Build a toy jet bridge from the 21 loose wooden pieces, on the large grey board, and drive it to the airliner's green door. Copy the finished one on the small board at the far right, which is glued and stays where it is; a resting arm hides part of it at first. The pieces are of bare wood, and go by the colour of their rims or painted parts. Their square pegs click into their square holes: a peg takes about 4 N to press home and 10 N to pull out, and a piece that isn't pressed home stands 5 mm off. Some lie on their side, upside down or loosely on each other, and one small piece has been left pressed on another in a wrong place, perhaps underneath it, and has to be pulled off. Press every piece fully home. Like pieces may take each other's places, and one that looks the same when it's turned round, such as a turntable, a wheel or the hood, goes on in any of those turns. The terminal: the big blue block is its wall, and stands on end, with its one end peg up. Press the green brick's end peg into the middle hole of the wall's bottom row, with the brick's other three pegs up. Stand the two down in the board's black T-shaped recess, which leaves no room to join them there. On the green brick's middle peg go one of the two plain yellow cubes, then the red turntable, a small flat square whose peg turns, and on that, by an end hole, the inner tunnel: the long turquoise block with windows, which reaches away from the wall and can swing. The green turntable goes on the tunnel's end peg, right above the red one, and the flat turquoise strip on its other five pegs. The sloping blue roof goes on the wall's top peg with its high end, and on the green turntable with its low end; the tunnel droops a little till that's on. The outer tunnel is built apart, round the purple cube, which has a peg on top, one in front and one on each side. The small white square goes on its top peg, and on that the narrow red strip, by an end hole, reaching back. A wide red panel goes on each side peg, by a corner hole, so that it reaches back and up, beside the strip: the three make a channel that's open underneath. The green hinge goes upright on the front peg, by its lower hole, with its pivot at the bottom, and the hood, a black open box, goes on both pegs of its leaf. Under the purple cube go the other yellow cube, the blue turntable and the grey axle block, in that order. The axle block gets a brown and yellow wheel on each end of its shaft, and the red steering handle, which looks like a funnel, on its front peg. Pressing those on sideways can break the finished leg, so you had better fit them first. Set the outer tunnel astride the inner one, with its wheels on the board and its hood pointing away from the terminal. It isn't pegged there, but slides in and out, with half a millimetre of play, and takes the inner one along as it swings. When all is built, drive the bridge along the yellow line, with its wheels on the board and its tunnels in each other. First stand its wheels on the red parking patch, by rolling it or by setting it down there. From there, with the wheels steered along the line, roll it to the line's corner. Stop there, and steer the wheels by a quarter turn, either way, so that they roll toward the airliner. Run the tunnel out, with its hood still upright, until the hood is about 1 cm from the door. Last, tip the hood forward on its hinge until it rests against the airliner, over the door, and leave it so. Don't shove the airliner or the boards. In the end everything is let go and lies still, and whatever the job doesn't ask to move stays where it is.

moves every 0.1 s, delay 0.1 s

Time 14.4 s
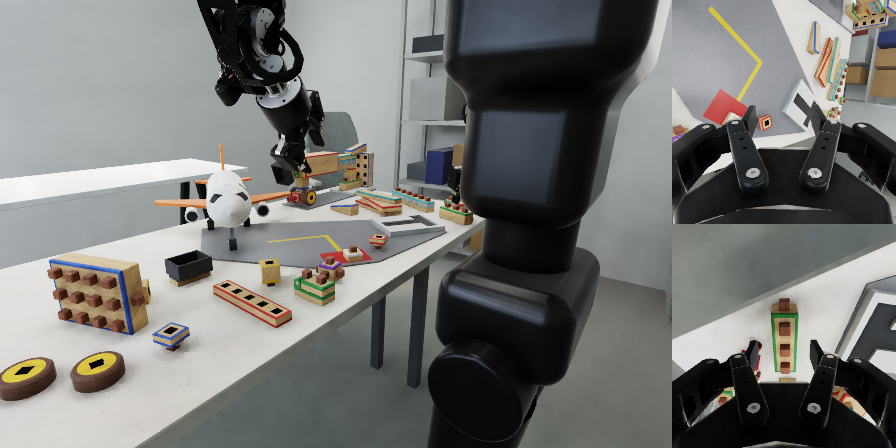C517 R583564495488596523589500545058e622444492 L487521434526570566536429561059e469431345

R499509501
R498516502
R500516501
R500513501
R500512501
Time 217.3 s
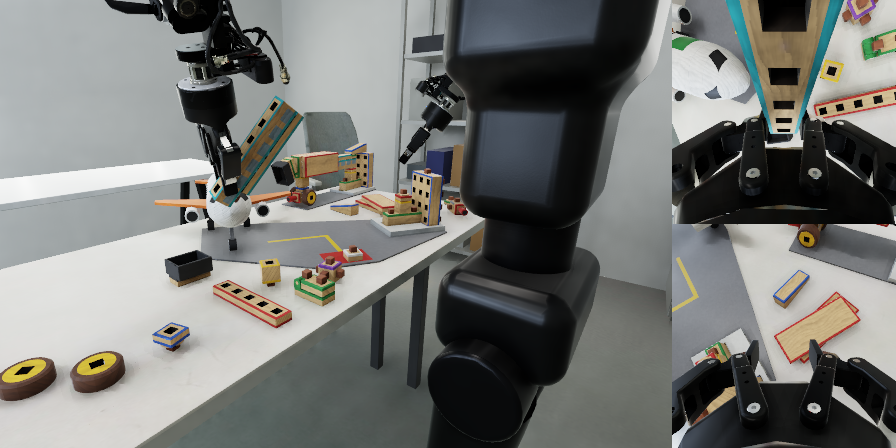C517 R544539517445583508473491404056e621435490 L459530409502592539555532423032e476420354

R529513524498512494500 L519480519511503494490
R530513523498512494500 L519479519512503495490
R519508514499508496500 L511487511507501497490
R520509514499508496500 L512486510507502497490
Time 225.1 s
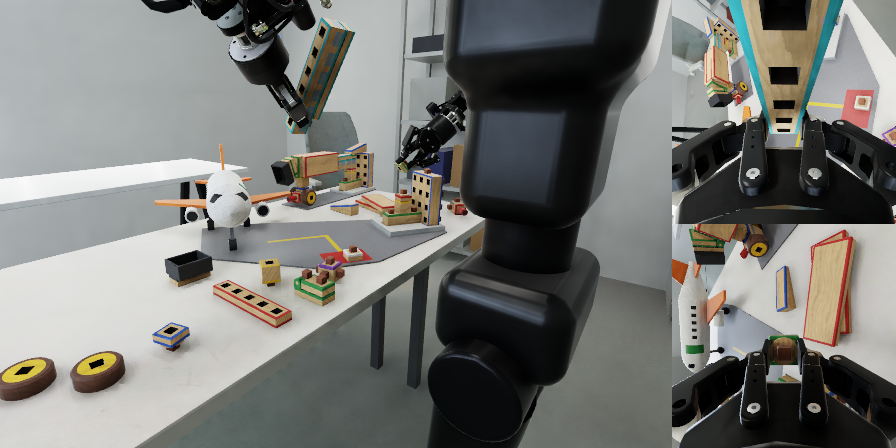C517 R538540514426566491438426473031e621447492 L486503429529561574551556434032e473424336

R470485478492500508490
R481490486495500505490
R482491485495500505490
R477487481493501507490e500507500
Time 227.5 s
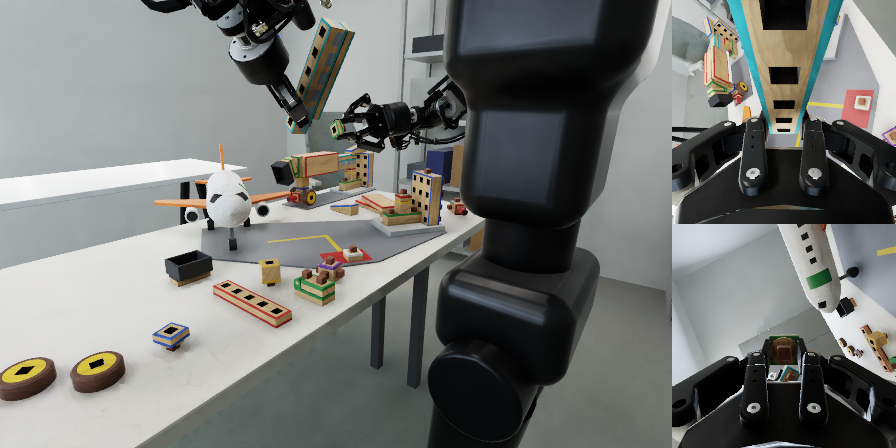C517 R492510459409511461473413540031e606464493 L486503429529561574551556434032e472425335

R488488471483499502490
R492491476488498502490
R493492478488498502490
R490490475484499502490
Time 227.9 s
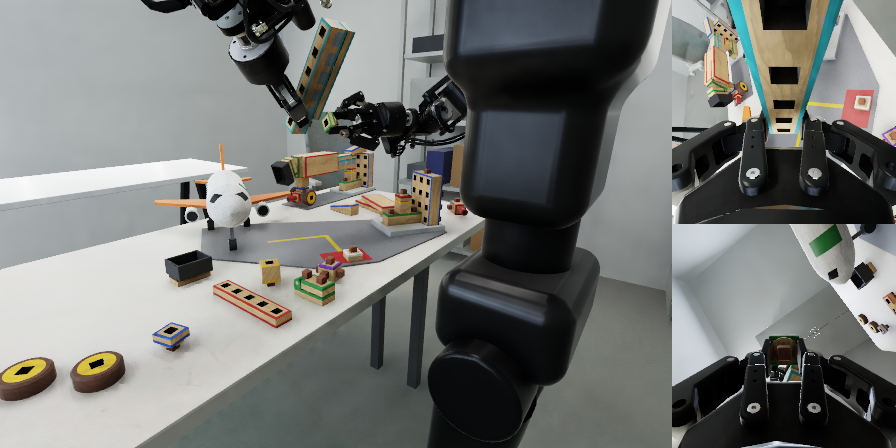C517 R489506451409502458474420554031e603470491 L486503429529561574551556434032e472425335

R490494469481499502490
R492497472481499501490e492528488
R496500483488499500490e498521491
R498504488490500500490
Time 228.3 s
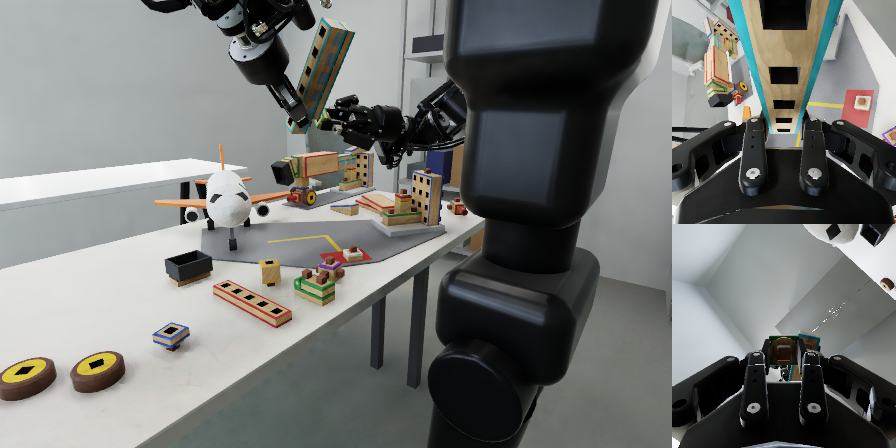C517 R486504440410491457474434570031e599478488 L486503429529561574551556434032e472425335

R498507488490500500490
R499508486491499499490
R499506489493500499490
R499504493495500500490e502513492
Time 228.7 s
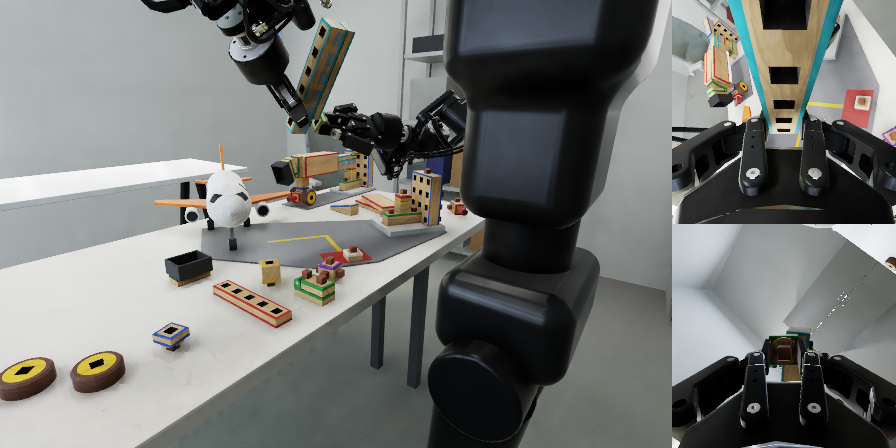C517 R485506435410486459473442577031e598483485 L486503429529561574551556434032e472425335

R499504494496500500490e503513493
R499504496497500500490
R499505494497500499490
R498504495
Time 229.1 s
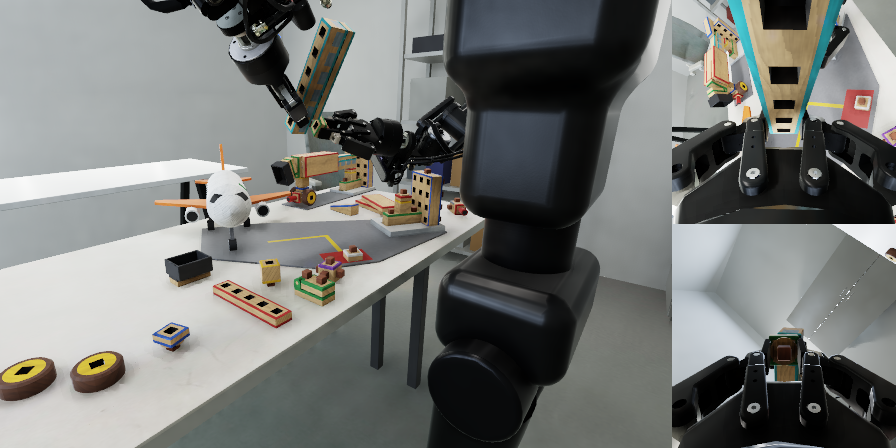C517 R485507433410484459473446580031e598487483 L486503429529561574551556434032e472425335

R498504495497500499490
R499503497
R500502499
hold
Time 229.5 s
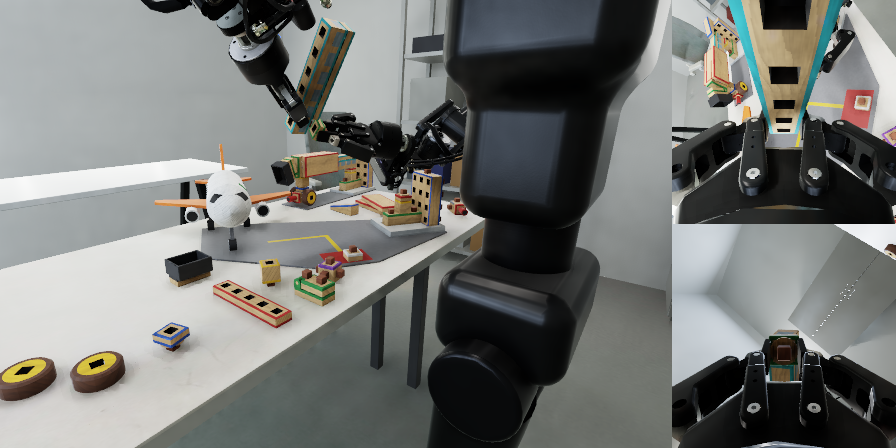C517 R484508432410484459473448581031e598488482 L486503429529561574551556434032e472425335

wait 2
R498500499 L501500500500502499490
R497499499 L502501501
R497498498 L502501503
R497498499 L504501503
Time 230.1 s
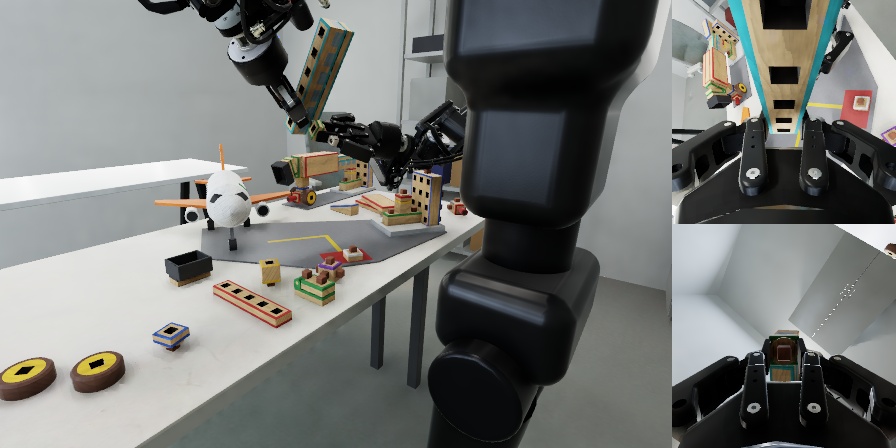C517 R484508431410484460472449581031e597488482 L486504430530561574551555434032e472425335

R498497499 L503502502
R499495500 L503504500
R500494502 L502505499
R501494504e506501500 L502505499
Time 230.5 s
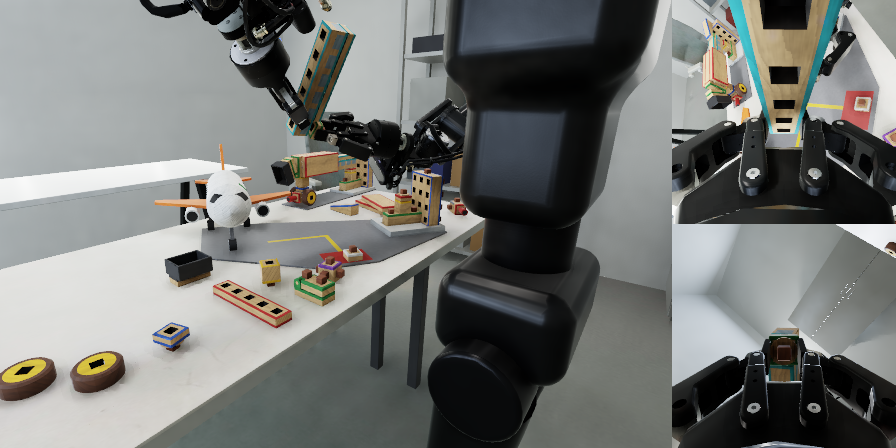C517 R484507431410484459472449581031e597488482 L487505430530561574551555434032e472425336

R500496503503500498490e506497503 L502503500498502502490
R500497502504499496490 L502501500496502505490
R499495502505498495490 L502499500495502506490
R499495501505498495490 L503499500495503506490
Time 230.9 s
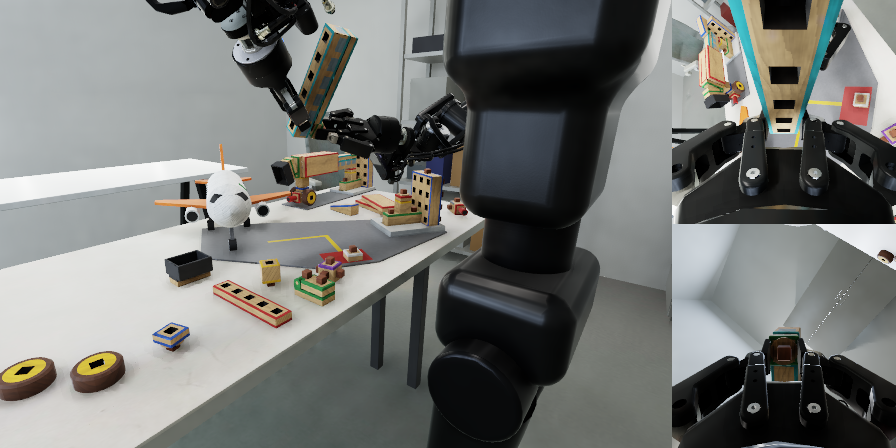C517 R484508431410492457467447578031e598485484 L487505430528565571547555431032e473424337

R499496500505499495490 L503499501495503506490
R499497500505499495490 L503499501495502506490
R499497500503499497490 L503498501497502504490
R499498500 L503497501
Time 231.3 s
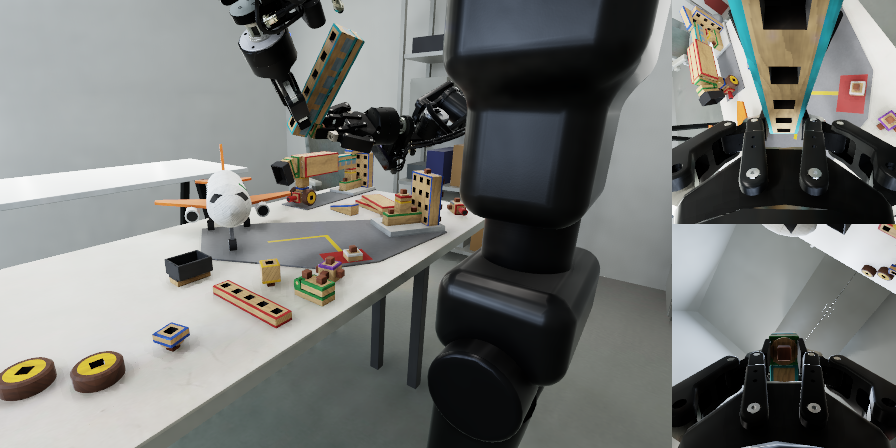C517 R483508431410501456462445575031e598481486 L487505430524570567541555427032e474421339

L502499500
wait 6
R499499499 L502500500
R499499498 L503500501
R499498497499500501490 L505500501501500499490
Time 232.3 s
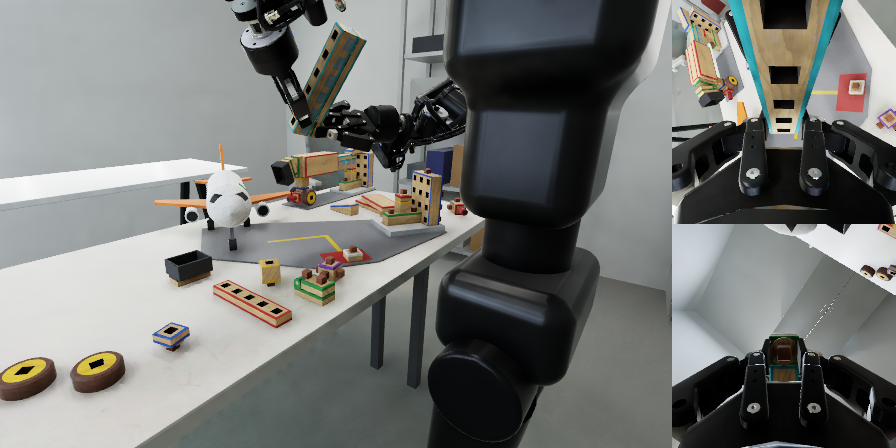C517 R483508431410501456462445574031e598481487 L487505430524571566541555427032e474420340

R499496496498500501490 L507499502
R499497495498499501490 L506499501501502499490
R499497496498498501490 L506499501501503498490
R500497497500498501490 L505499501499502499490
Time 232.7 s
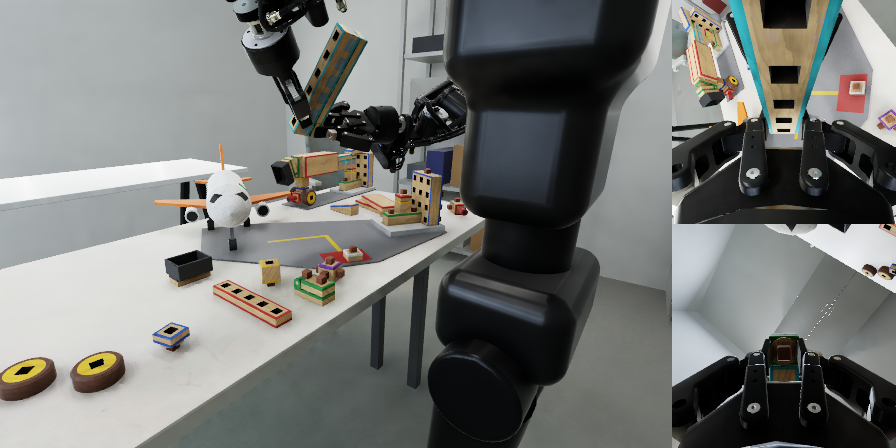C517 R483507430411500455462446575031e598481486 L488505430525570567540555427032e474420340

R500497498503499501490 L504499501498501499490
R499497498502500501490 L503499501499500500490
R500497498501501500490 L503499501
R500498498499500500490 L503500501
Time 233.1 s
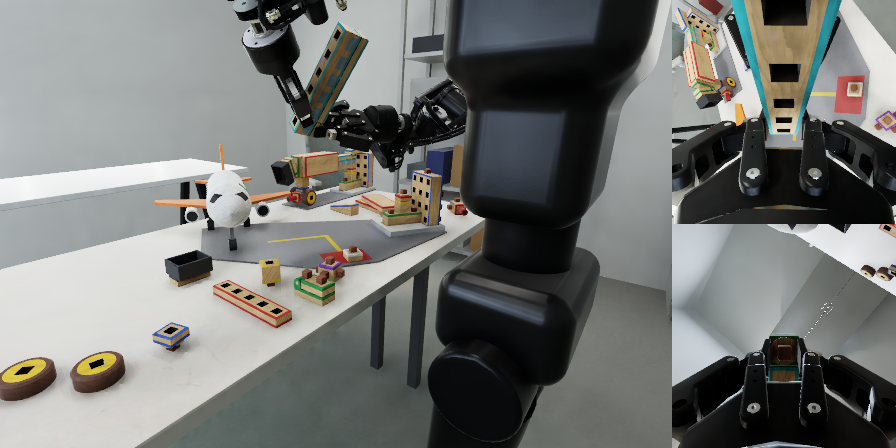C517 R483508430410501456463444574031e598481486 L488505431525571565541554426032e474420340

R500497498 L503499501501501500490
R500497498 L503499501
R500497497 L503500500
R500498497 L503500500
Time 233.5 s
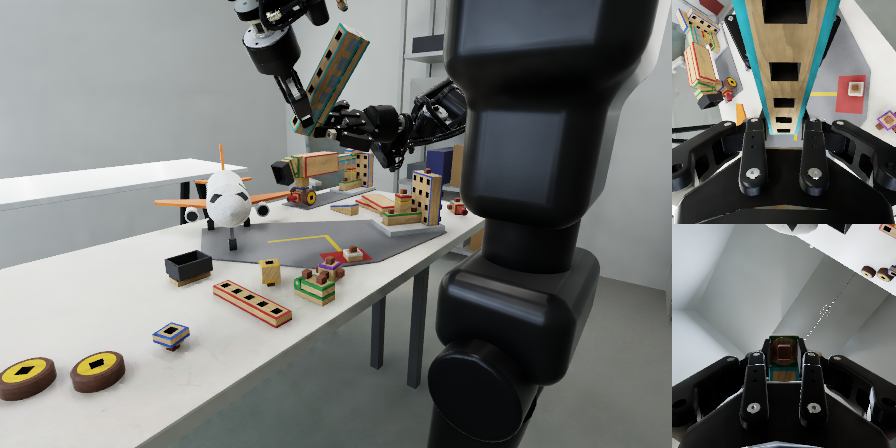C517 R483507430410501456463444574031e598481486 L488504431525571566540554426032e474420340

R500498497 L503500500
R500497497 L502500500
R500497497 L502500500
R500497497 L502499500
R500497497 L502499500
R500497497 L502499500
R500497497 L502500500
R500497498 L502500500
R500497498 L502499500
R500497497 L502499500
R500500500 L500500500501500498490
R500502502499500500490 L497500500
R500503502 L495501500
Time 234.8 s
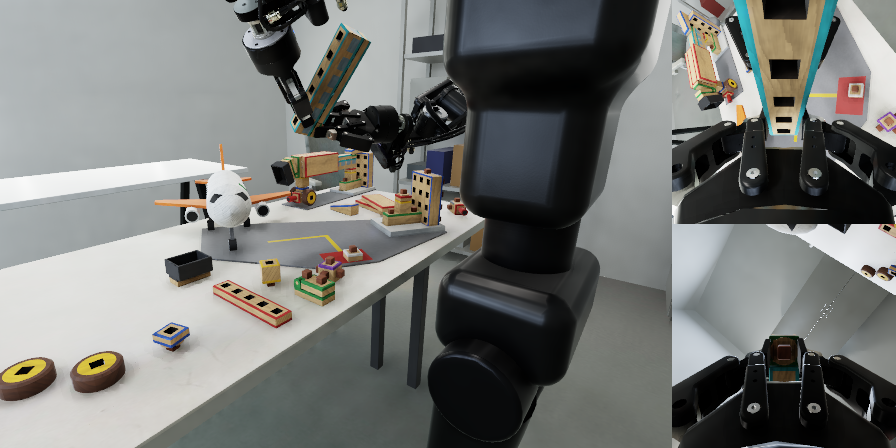C517 R483508430411500455462444574031e598481486 L489504431527570566541554426032e474421340

R500502502 L496500500
R500502502 L496500500
R500502502 L496500500
R500502502 L496501500
R500502502 L496501500
R500502502 L496500500
R500501502 L497500500
R500501501 L497501500
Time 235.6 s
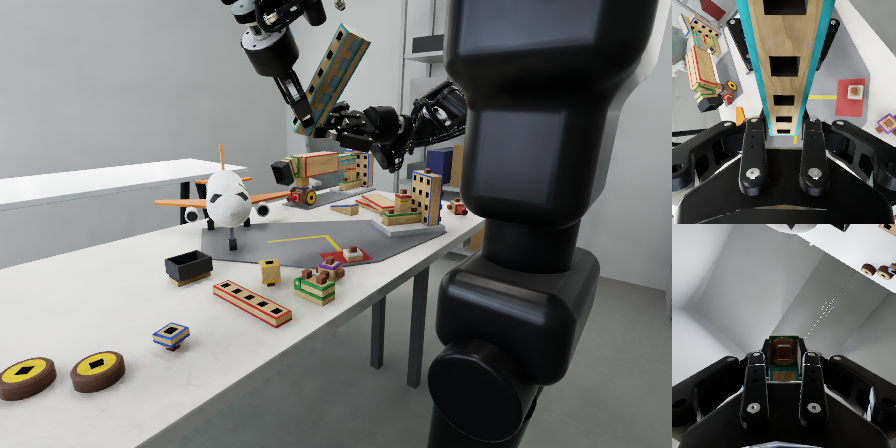C517 R483508430411500455463445575031e598481486 L489504431527570566541554426032e474421340

L497500500
R501502501 L497500500
L498500500
L498501500
L497501500
L497500500
L497500500
L497500500
R500500500 L499500500501500500490
R500499499 L501500500
R500499499500500500521
R500499499500500500521
R500499499500500500518
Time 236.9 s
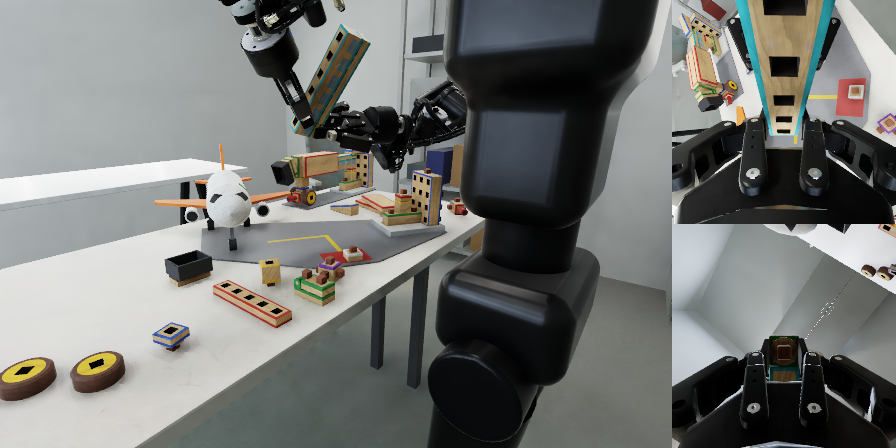C517 R483508431410501456463445575046e598481486 L488505431527570567541555427032e474421340

R500498499500500500505
R501498498
hold
hold
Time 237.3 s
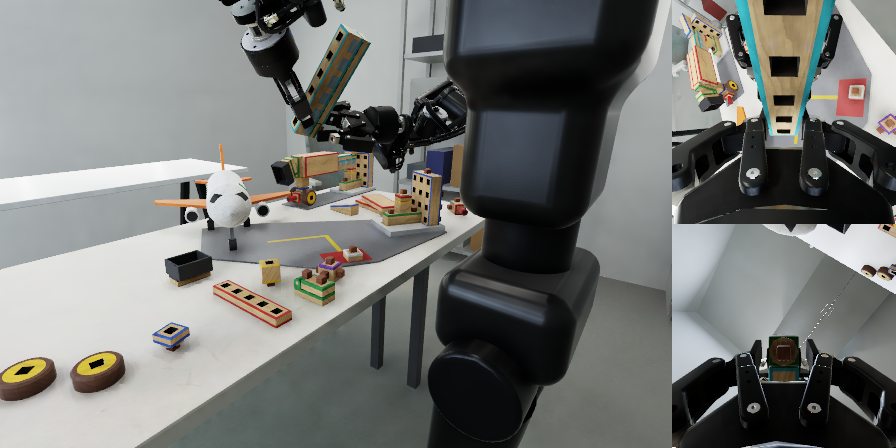C517 R483508430410501456463445575050e599481487 L489504431527569567541555427032e474421340

R513503505501499499500
R526506511501498498500
R523519507501496492500 L493498487500500496490
R513528499501495487500 L486497474499499492490
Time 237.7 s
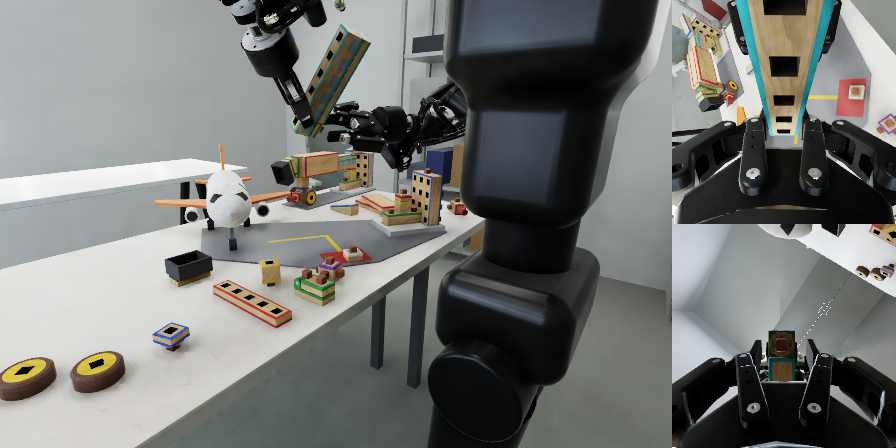C517 R490511433412505453458447573050e602479488 L489504429529569566541554426032e474422338

R506521496501496490500 L483499477499497494490
R506522496500495489500 L492511481500495490490
R507529493500493486500 L500522480501494485490
R503527492500494488500 L507532486500493485490
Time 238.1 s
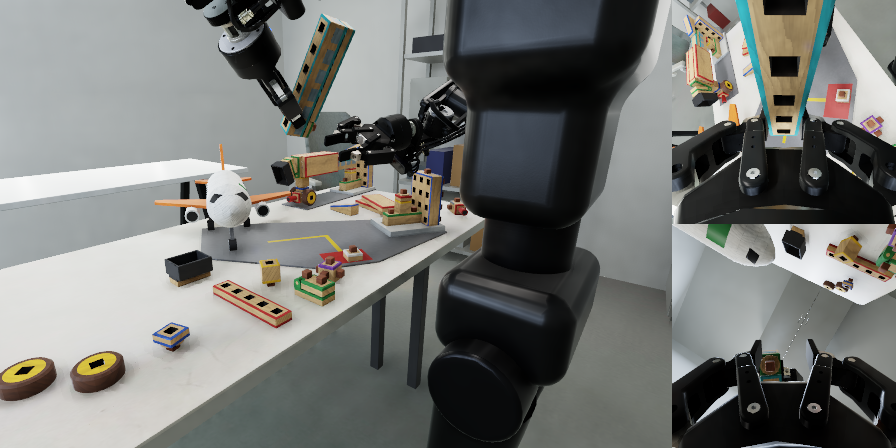C517 R494522430418521446443456569050e601477489 L485507420536564568552547429032e472426334

R498519490500495492500 L512532498500493488490
R496515489500496494500 L516529502500495490490
R497509492500498496500 L513520501499498493490
R499504495 L512515503499499496490
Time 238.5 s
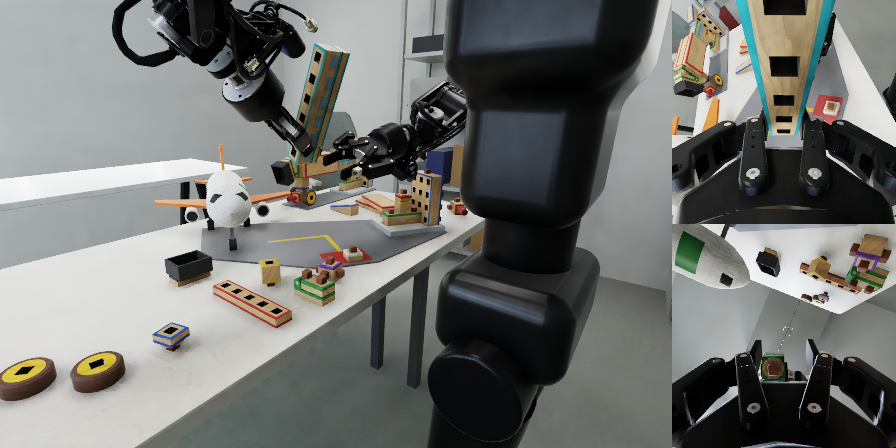C517 R493529427423528442436461567050e597476488 L489517420538559571564539433032e469433335

R500501498 L510512507500499497490e495515503
L511512506e495516501
L508510505500499498490
L506508504
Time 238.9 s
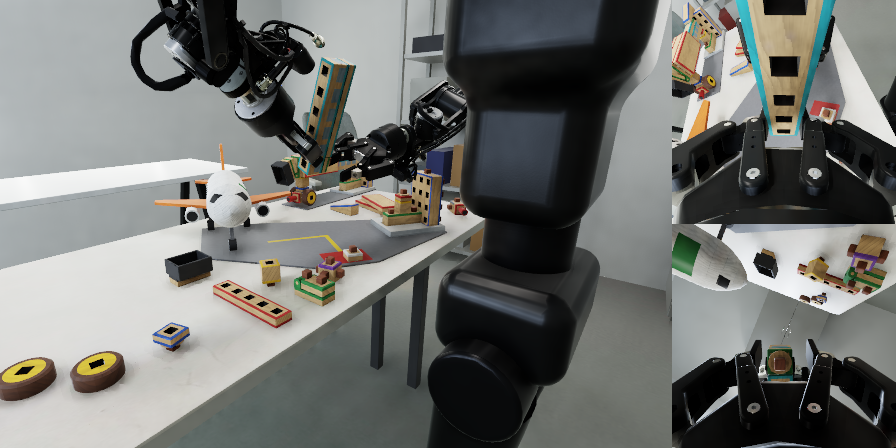C517 R493529427423528442436462567050e597477488 L492520423538557572566538435032e468437336

L507507504500500498490
L507507504
L506506504
L506506503500500499490
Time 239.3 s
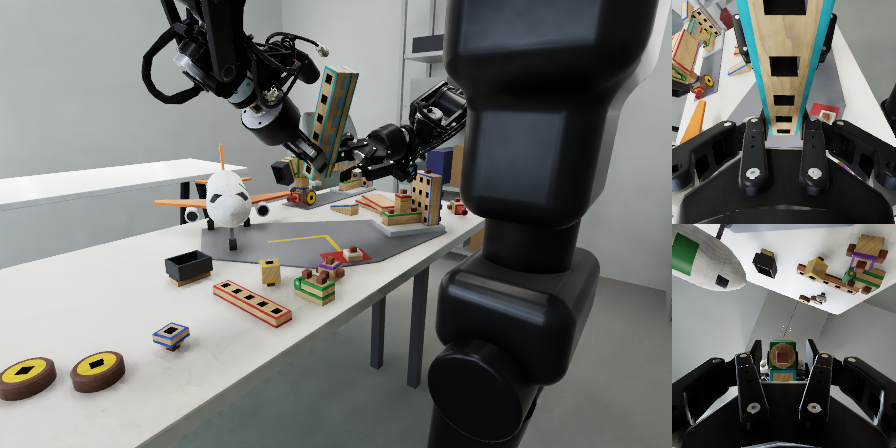C517 R493529427423528442436462566050e597477488 L495523424539557573567537435032e467439338

L504505502e498509498
L503503501e499507497
hold
hold
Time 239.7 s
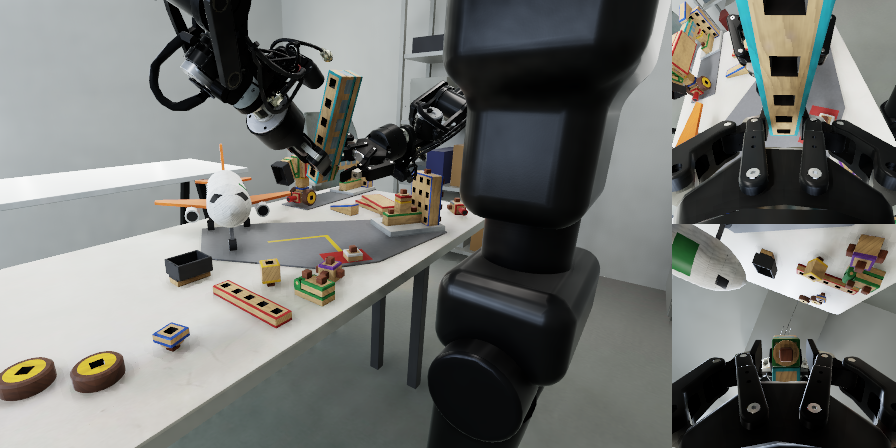C517 R493529427423528442436462566050e596477488 L496524425540556572567537435032e467441338

hold
R494502495
R489504491
R489503490
R491502493
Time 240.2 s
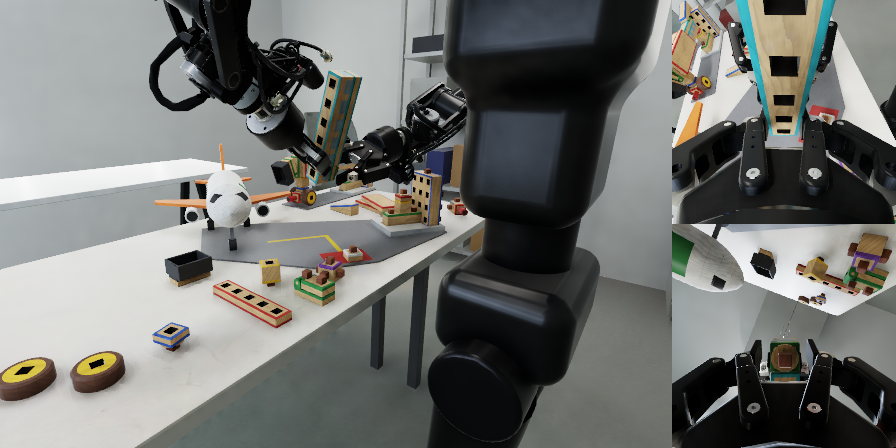C517 R490531424424528442435462566050e594478487 L496524425540556572567536435032e467441338

R492502494
R493501495
R493501496
R495500498
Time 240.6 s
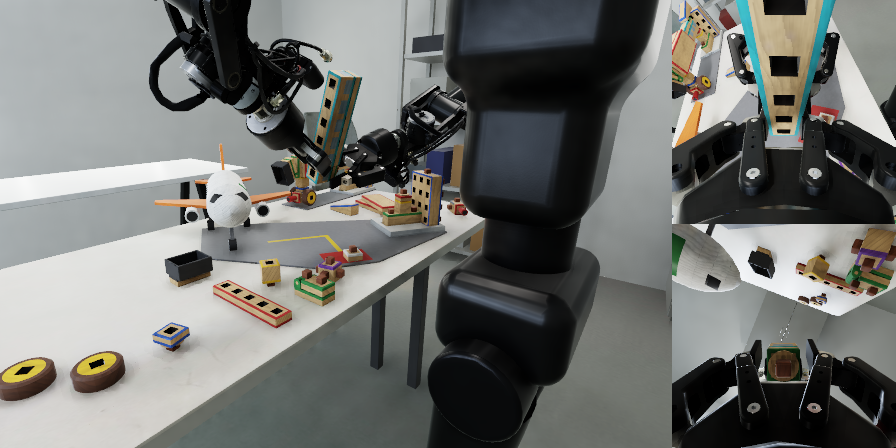C517 R487532422424528442435462566050e591480485 L496524425540556572567536435032e467441338

R495500497
R495501497
R494500497
R496500499500501501460
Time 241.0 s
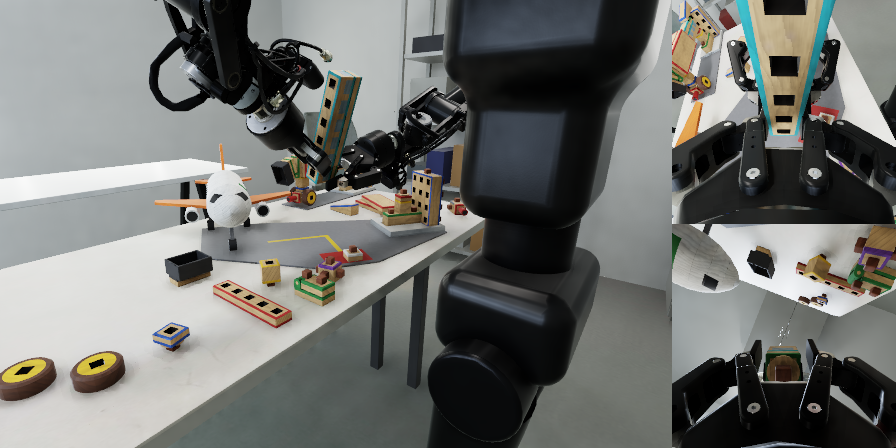C517 R486532420424529442435462566050e589481485 L496524425540556572567536435032e467441338

R498499500500501501460
R500499500500501500460
R500499500500500500468
R500499500500500501468
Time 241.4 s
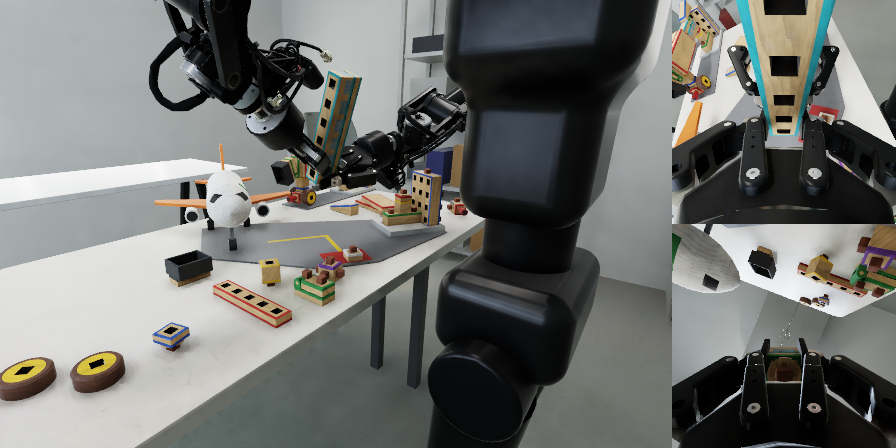C517 R485532420423529443436462567032e589481484 L496524425540557572567536435032e467441338

R500499500499500501468
hold
hold
hold
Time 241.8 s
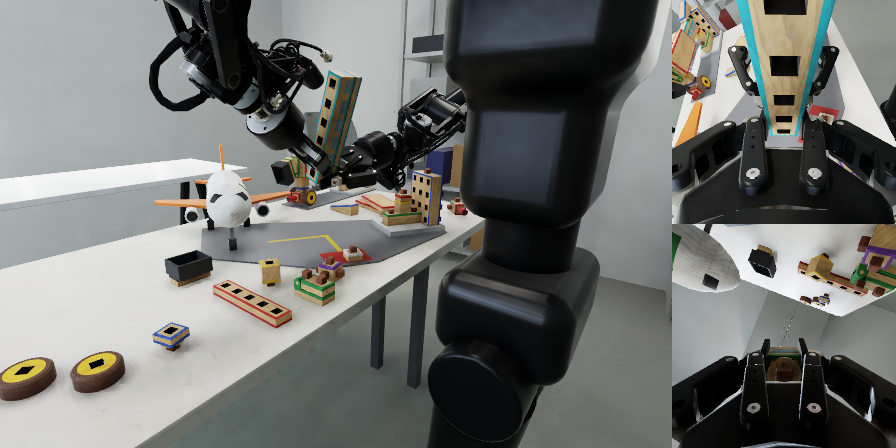C517 R485532420423528442436462567032e589481484 L496524425540556572567536435032e467441338

hold
L500500500500499500520
L500500500499499499520
R509502509500502493490 L500500500499500499517
R519504518500504485490
R524506524502505483490
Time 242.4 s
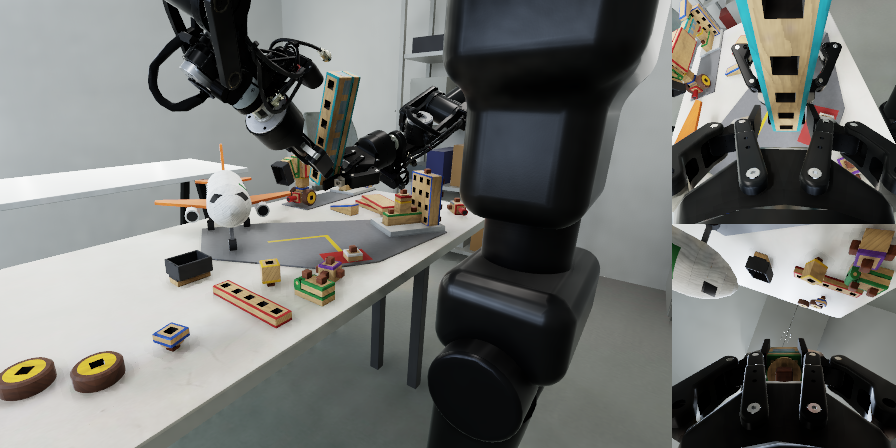C517 R489534423425536444434470569032e592478486 L495524425540557572568535435050e467441338

R524506524503505484490
R524507524505506484490 L495492490
R524508525506506484490 L489484480e505493472
R523507524507506485490 L482479474e508492464
